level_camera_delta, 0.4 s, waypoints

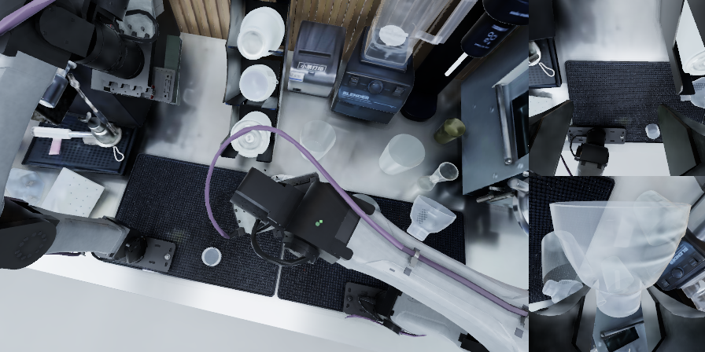R 91 537 145, 4 90 44, -26 -41 87, 43. L -204 440 309, 10 89 44, 98 -1 -21, 87. Camera 740, 0 95 32, 100 0 0

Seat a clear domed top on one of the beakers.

R580484529500500462457 L500500500
